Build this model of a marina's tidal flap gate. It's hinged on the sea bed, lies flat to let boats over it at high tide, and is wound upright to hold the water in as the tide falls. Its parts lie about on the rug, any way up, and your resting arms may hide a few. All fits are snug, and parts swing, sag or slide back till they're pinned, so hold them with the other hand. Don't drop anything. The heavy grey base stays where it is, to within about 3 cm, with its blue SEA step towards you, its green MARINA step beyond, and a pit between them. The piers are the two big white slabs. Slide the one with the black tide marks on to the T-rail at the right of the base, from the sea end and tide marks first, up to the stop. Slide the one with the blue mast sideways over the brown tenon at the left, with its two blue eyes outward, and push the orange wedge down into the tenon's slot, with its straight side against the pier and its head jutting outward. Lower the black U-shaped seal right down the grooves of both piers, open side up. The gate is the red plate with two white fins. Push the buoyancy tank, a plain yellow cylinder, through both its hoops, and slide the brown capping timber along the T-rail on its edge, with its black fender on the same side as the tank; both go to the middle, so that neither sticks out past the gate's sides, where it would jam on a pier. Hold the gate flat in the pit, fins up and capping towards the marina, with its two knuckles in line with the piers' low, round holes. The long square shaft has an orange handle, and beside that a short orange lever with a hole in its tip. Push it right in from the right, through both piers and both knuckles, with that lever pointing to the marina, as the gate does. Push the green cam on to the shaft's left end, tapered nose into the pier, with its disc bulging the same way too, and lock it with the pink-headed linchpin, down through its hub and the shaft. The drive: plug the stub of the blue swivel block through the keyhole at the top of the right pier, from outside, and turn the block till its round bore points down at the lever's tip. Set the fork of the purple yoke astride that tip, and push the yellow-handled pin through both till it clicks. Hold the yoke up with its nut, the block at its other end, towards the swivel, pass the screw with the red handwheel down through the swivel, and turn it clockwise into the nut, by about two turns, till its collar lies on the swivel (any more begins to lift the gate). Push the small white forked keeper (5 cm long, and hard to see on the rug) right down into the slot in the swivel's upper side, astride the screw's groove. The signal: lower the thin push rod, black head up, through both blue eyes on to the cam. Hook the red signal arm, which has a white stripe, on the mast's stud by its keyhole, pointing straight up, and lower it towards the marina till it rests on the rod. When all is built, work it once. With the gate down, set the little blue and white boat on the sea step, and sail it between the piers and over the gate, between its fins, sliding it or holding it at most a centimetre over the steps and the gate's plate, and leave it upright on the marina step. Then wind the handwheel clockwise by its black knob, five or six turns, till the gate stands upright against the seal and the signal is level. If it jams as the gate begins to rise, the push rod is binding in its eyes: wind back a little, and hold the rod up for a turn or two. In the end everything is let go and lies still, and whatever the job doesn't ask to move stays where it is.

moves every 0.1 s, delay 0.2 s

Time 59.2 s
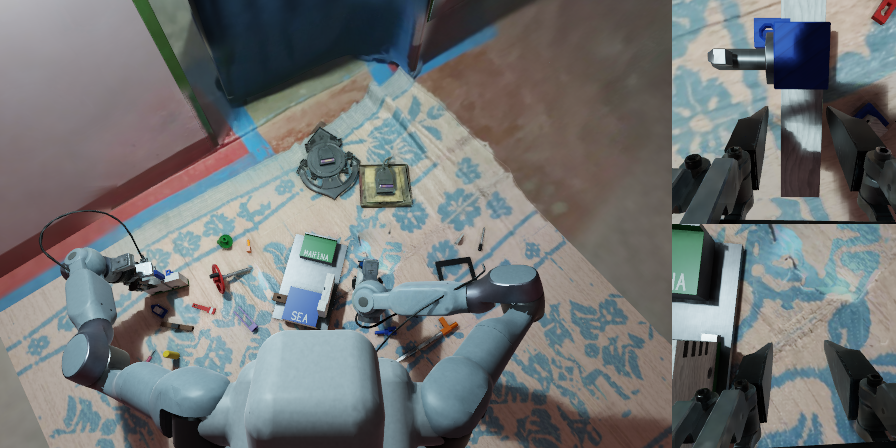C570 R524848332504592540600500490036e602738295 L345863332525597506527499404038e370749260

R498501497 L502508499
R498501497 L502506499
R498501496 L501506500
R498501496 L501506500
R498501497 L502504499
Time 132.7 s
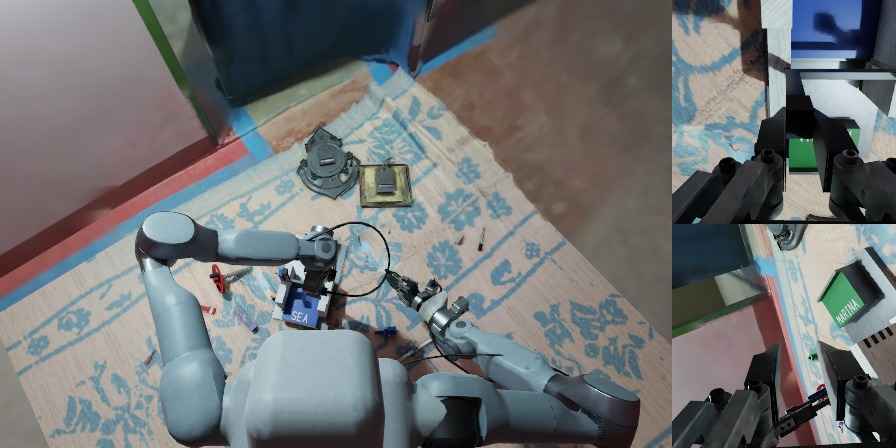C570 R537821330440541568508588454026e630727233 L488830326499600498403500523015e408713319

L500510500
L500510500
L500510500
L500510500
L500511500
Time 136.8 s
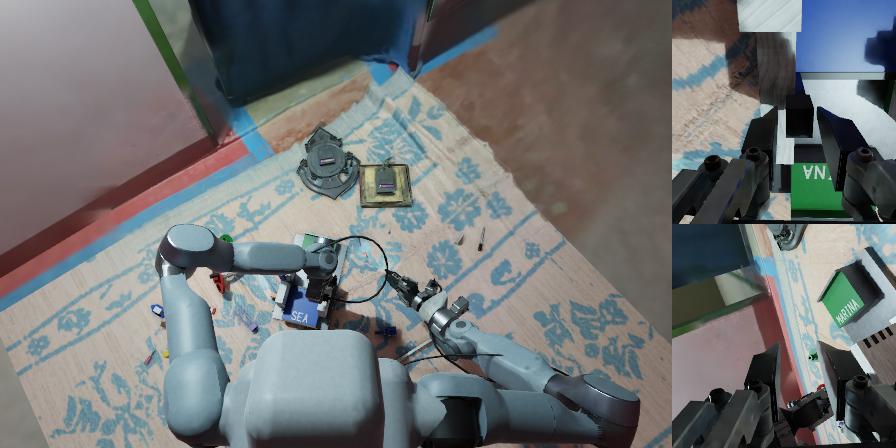C570 R537821330440541568508588454026e630727233 L488854326499600498403500524026e413728317

L500495500
L500491500
L501480501
L501471501
L501468499500500498500
L499470495500500497500
L491481483499497494508
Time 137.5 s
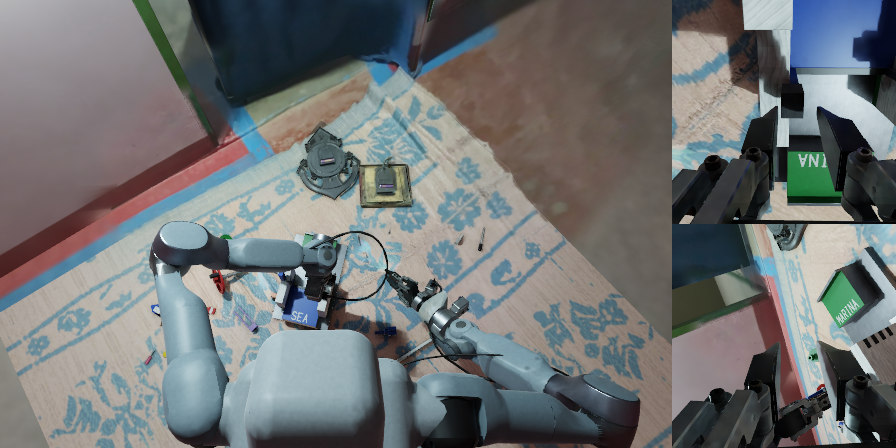C570 R537821330440541568508588454026e630727233 L487844326500600498403500523026e408724316

L486489473497495490508e453501476
L482498465496495491506e454507472
L486502463496495492500
L489502464496495493500
L487503465496495496500
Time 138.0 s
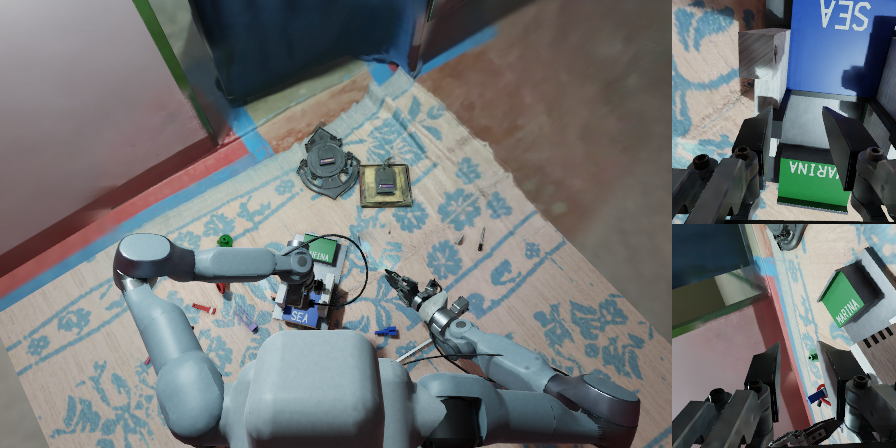C570 R537821330440541568508588454026e630727233 L480840314513599495402514514033e392722307

L489503464496495498500
L490502463496494499500
L490506464496494501500
L491510464497495502500
L492510469497496502500e493514488
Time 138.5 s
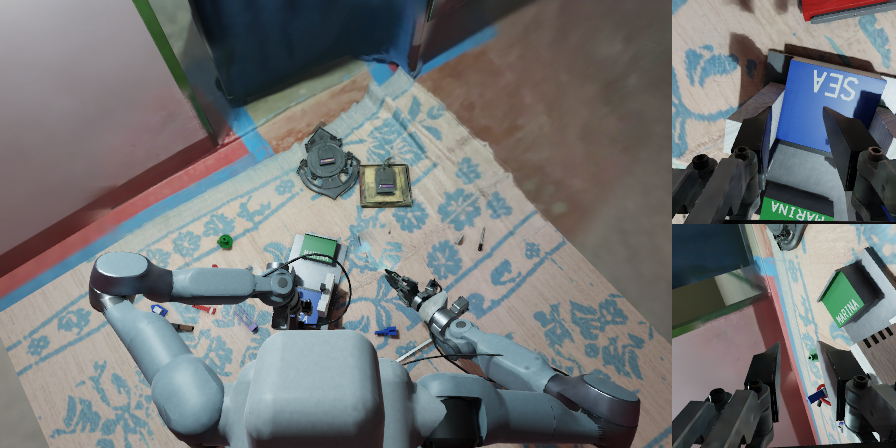C570 R537821330440541568508588454026e630727233 L473842298516598490401517502034e382725299

L494517472497496503500e501519492
L498524477498496505500
L498525478498497506500
L497524483498497506500
L497521487498497505500
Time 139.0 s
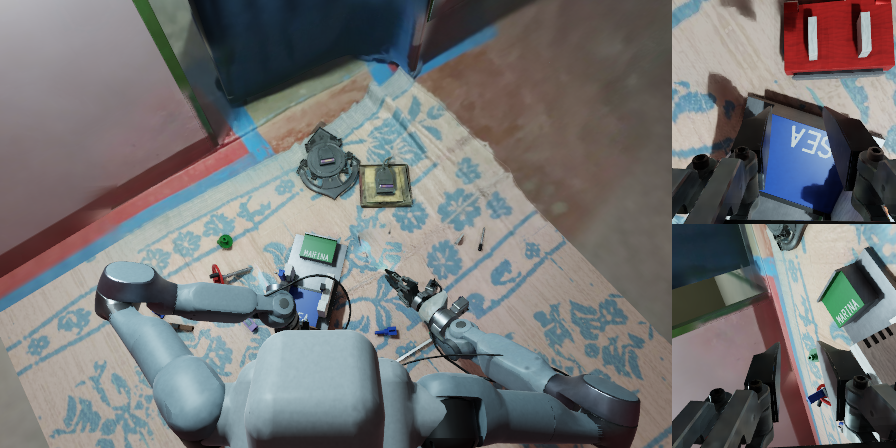C570 R537821330440541568508588454026e630727233 L471853283509599487401508494034e384734297

L498518490499498504500
L498515492500498503500
L499512493500499503500
L499508495
L500507496499499501500e502508497
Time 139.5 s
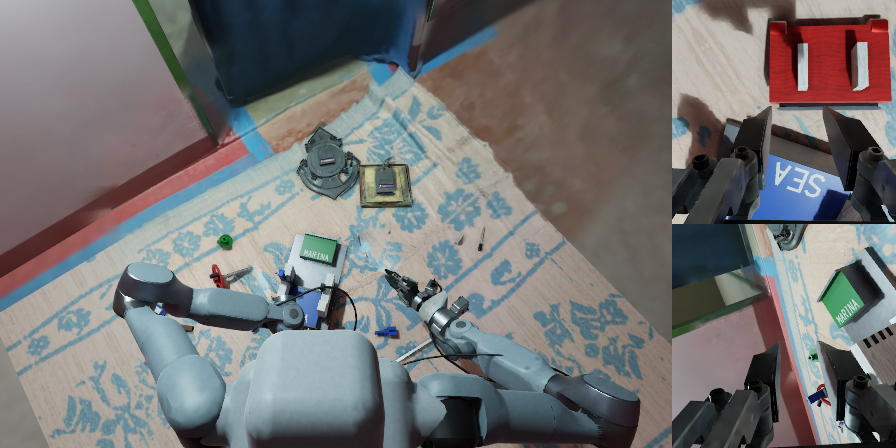C570 R537821330440541568508588454026e630727233 L470860279504599486400502490034e389740298

L499507497e502508496
L500506497500499502500
L500506498
L501506497500499501500
L499505498
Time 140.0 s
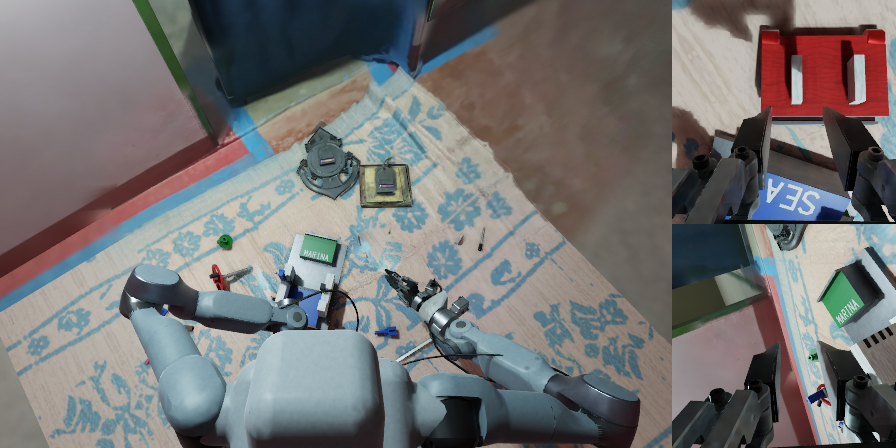C570 R537821330440541568508588454026e630727233 L470863277501599485401500489034e391743297

L500502499
hold
hold
hold
L500506500500500500487
L500511499499500500487
